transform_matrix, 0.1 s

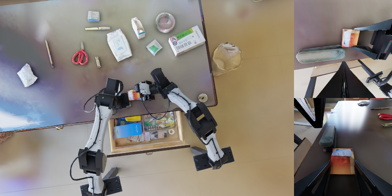R 441 5 22, 5 87 -49, 100 -7 -2, 57. L 402 75 86, -2 -32 -95, 1 -95 32, 0. Camera 248 -3 1233, 13 -3 -99, -25 -97 0
right matrix: 0.050 0.997 0.052 0.441 0.490 -0.070 0.869 0.005 0.870 -0.018 -0.492 0.022; gripper: 0.057
left matrix: 1.000 0.011 -0.022 0.402 0.004 -0.948 -0.319 0.075 -0.024 0.319 -0.947 0.086; gripper: 0.000

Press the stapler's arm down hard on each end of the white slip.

right matrix: 0.030 0.999 0.015 0.428 0.491 -0.027 0.870 0.023 0.870 -0.018 -0.492 0.022; gripper: 0.053
left matrix: 1.000 0.007 -0.012 0.404 0.003 -0.946 -0.325 0.074 -0.013 0.325 -0.946 0.069
